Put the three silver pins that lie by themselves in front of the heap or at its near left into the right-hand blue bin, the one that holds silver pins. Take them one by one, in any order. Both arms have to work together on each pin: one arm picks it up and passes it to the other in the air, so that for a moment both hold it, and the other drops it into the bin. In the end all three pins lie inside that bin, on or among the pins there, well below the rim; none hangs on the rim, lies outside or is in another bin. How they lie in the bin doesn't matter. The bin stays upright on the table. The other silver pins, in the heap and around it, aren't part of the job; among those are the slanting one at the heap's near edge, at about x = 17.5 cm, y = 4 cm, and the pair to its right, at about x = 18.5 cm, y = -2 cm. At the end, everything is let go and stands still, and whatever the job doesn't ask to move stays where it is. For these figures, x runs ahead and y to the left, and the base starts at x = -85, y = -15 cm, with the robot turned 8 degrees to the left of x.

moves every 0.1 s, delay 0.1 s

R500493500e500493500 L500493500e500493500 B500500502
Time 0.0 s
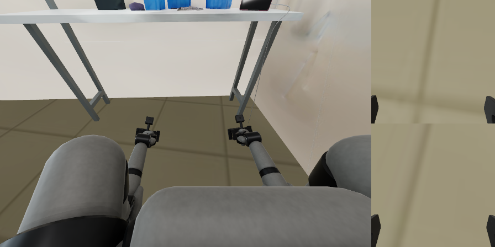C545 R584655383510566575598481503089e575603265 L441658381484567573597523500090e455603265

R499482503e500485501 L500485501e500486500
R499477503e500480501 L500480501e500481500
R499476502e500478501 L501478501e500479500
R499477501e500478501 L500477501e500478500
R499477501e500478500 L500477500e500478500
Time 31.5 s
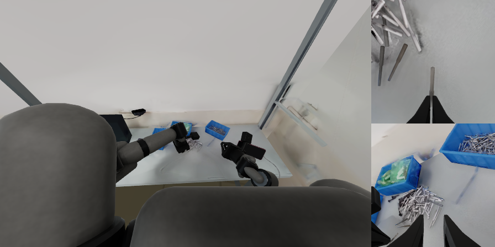C545 R544632341471541587581558500016e565608216 L498660349518598505538498407001e444579286

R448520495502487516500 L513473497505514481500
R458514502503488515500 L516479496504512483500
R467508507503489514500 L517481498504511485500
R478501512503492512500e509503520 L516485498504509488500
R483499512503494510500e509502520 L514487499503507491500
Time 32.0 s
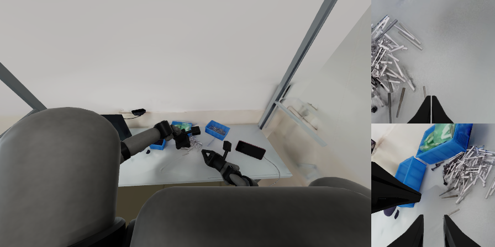C545 R522643339445529578562577516016e565608219 L507649349549587506515499401001e433576280

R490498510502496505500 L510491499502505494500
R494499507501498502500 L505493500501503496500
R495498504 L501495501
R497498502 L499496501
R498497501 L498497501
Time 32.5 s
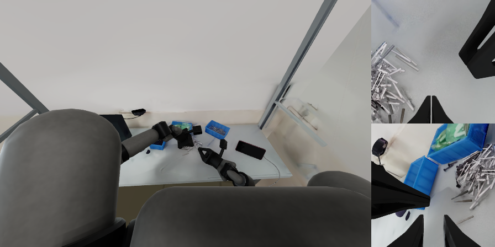C545 R519644342439524576557580520016e567609224 L511646348556582505508500400001e432577279

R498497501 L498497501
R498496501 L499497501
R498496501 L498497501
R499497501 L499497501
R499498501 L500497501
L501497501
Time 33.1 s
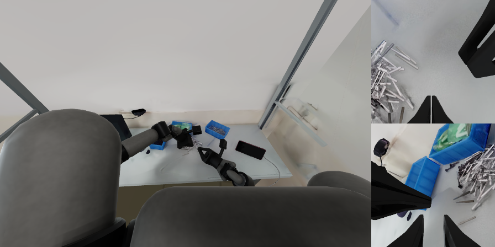C545 R518643342439523576556580521016e567609224 L510646348556583505509500400001e432576279

L501498500
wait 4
R502497498 L498502500500499502516
R505495495 L496505500499498504516
R513490492 L491512501498497509509
R521488489 L487519501498496513500
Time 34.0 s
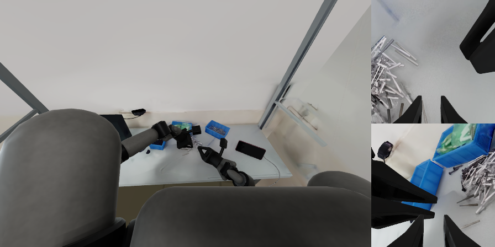C545 R519640343439521576555580522016e568609224 L509647348553584505510499401016e433576279

R532488492 L486525500497494518500
R538487496 L483528501496492522500
R540488502e526492501 L488524502497492521500
R535488505e526492506 L491519504498493520500
R531492507 L494515503498494518500
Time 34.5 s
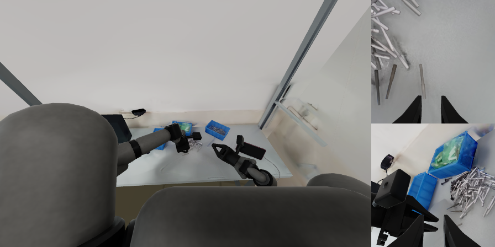C545 R537633342440521577555581521016e575607221 L501660348522597503523497403016e441577285

R528494508 L496512503498495516500
R521497506 L499509503499496512500
R518498505 L500508501499497509500
R511498503 L500508500499499505500
R506499501 L499508500
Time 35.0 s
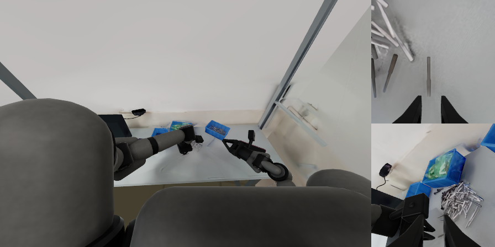C545 R550630346440522577555580521016e581605225 L499666349501600501531500405016e452577292

R502500499 L499505500
R501501498 L500502500
R500501498
R500501498
R500501498
R501501498
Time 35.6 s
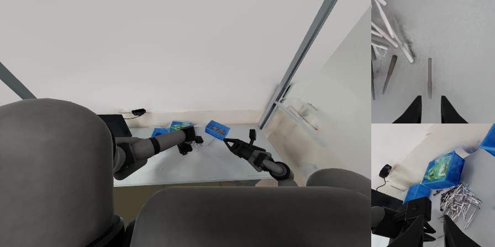C545 R550630347439522576555581521016e582605226 L498667349499600500531501405016e453578292

hold
hold
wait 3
L499502500
L498505500
L497507500
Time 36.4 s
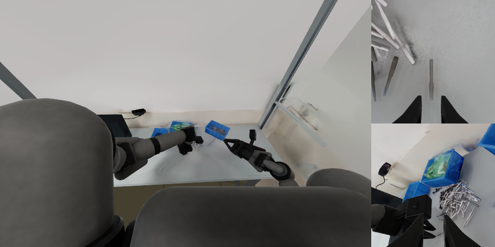C545 R551630346439522576556580521016e582605226 L498667349499600500531501405016e453578292

L498507500
L499504501
L500502502
L500502503
L499503503
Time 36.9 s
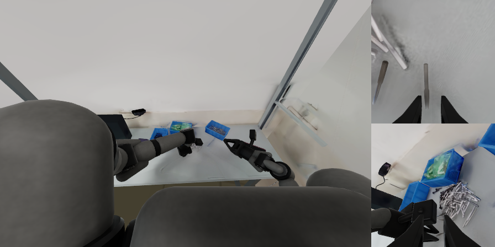C545 R551630346439522576556580521016e582605226 L497671348499600500530500405016e454579291

L500503502
L499502502
L499503502
L498503502
L498503502
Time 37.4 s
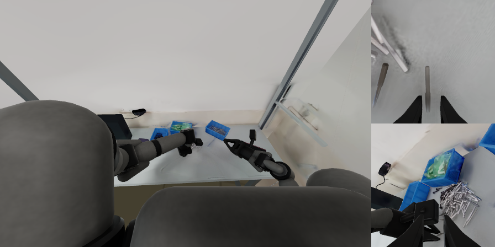C545 R551630346439522576556580521016e582605226 L498671348499600500531500405015e455579292

L498502501
L498502501
L498502501
L498502501
L496502501
L496502501
L497502501
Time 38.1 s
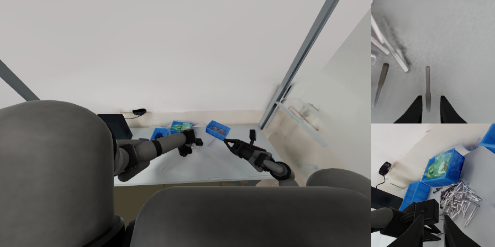C545 R551630346439522576556580521016e582605226 L498671348499600500530500405015e455579292

L497502501
L497502501
L497502501
L497502501
L497501501501500500495
L497500501501500500495
L498500500500500500495
L499500499500499500495
L498499500500499500495
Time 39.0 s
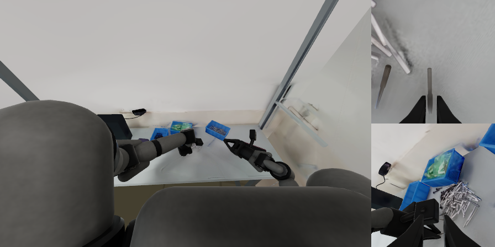C545 R551630346439522576556580521016e582605226 L498671349499600501530501405005e455580291

L498500499500499499495
hold
L497500499
L498500499
L498500499500500500509
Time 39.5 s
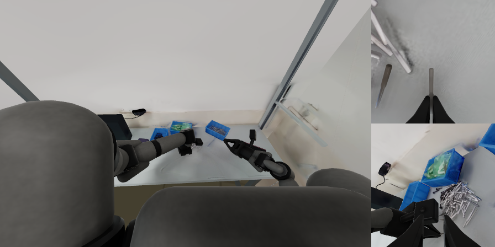C545 R551630346439522576556580521016e582605226 L498671349499600501530501405003e455580291

hold
hold
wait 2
L500498500
L500496500
L500493500
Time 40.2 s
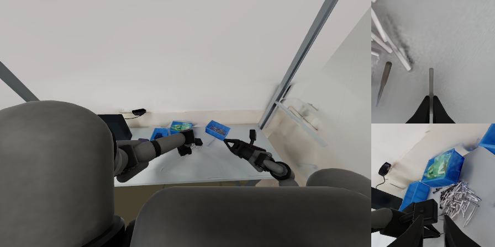C545 R551630346439522576556580521016e582605226 L497671349499600501531501405003e454580291

L501489502
L503491502
L503493502
L504496501
L503496501
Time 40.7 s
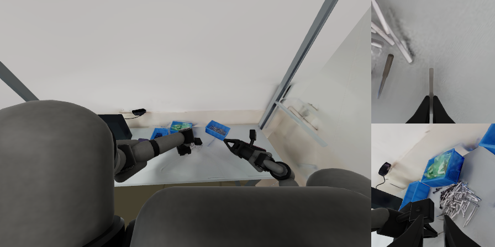C545 R551630346439522576556580521016e582605226 L497670348499600501531501405003e453579291

L503496501
L504496501
L503496501
L503497501
L502498500
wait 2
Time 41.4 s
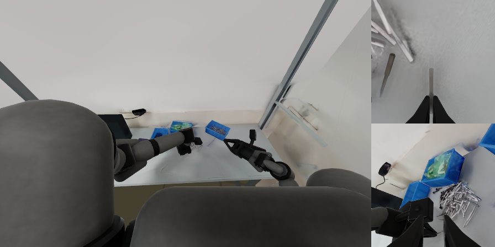C545 R551630346439522576556580521016e582605225 L497669349499600501531501405003e452578291

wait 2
R496501498 L500495500
R493502496 L501490500
R485505493 L502481501501502495500
R478508490 L500476501502503491500
R469513487 L500472502503505485500
R464515487 L502470504504507480500
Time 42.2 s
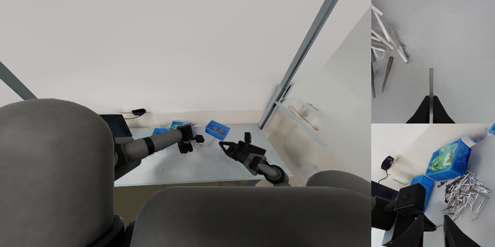C545 R541634342437522575555581522016e579606223 L501659348514599502525499403003e445576289

R462515489 L505473502505507479500
R465514494 L506481496504507480500
R471512501 L509488495503506483500
R476512506e493503509 L509489499503505485500
R483508511e496503513 L509491501502504488500
